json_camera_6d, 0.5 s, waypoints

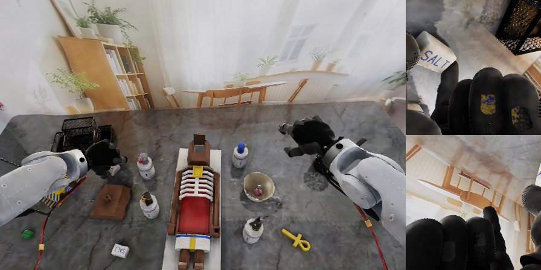R 252 17 708, -41 32 85, 6 94 -33, 40, tips -22 -125 218, -7 -168 203, -6 -114 116, 1 -118 100, 4 -112 83. L -311 114 825, 0 66 75, 47 -67 58, 35, tips -19 143 198, -9 182 189, -14 134 98, -5 130 90, 3 129 80. Camera 714, 0 -66 -75
{"right": {"position": [0.252, 0.017, 0.708], "rotation": [0.911, 0.084, 0.404, 0.058, 0.943, -0.328], "gripper": 0.040, "thumb": [-0.022, -0.125, 0.218], "index": [-0.007, -0.168, 0.203], "middle": [-0.006, -0.114, 0.116], "ring": [0.001, -0.118, 0.100], "little": [0.004, -0.112, 0.083]}, "left": {"position": [-0.311, 0.114, 0.825], "rotation": [-0.883, -0.353, 0.311, 0.470, -0.666, 0.579], "gripper": 0.035, "thumb": [-0.019, 0.143, 0.198], "index": [-0.009, 0.182, 0.189], "middle": [-0.014, 0.134, 0.098], "ring": [-0.005, 0.130, 0.090], "little": [0.003, 0.129, 0.080]}}

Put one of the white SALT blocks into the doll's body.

{"right": {"position": [0.252, 0.017, 0.708], "rotation": [0.911, 0.084, 0.404, 0.059, 0.943, -0.329], "gripper": 0.043, "thumb": [-0.022, -0.125, 0.218], "index": [-0.007, -0.168, 0.203], "middle": [-0.006, -0.114, 0.116], "ring": [0.001, -0.118, 0.100], "little": [0.004, -0.112, 0.083]}, "left": {"position": [-0.310, 0.108, 0.817], "rotation": [-0.884, -0.348, 0.314, 0.468, -0.671, 0.575], "gripper": 0.014, "thumb": [-0.019, 0.143, 0.198], "index": [-0.009, 0.182, 0.189], "middle": [-0.013, 0.134, 0.098], "ring": [-0.005, 0.130, 0.090], "little": [0.003, 0.129, 0.080]}}
